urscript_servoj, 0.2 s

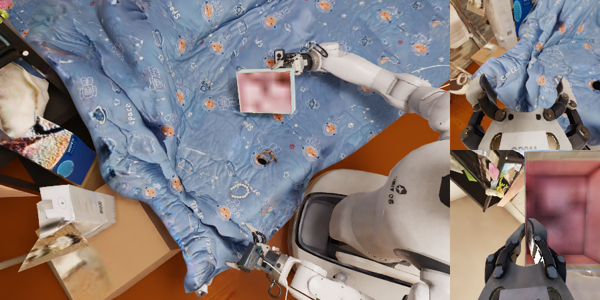R joints -83 -51 93 -59 69 22 66, 504 -367 178, 74 63 24, -36 68 -64, 2. L joints 113 -80 -88 -122 79 -3 -26, 450 239 184, 95 -14 -29, -15 -99 0, 126. Camera 473 236 1236, 9 -24 -97, -94 -33 0
servoj([-1.4460, -0.8965, 1.6175, -1.0253, 1.2125, 0.3911, 1.1536]) # right
rq_move(252) # right
servoj([1.9698, -1.3974, -1.5396, -2.1334, 1.3828, -0.0457, -0.4600]) # left
rq_move(0) # left

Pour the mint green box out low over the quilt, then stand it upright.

servoj([-1.4004, -0.8834, 1.5726, -1.0139, 1.1404, 0.3185, 1.2194]) # right
rq_move(255) # right
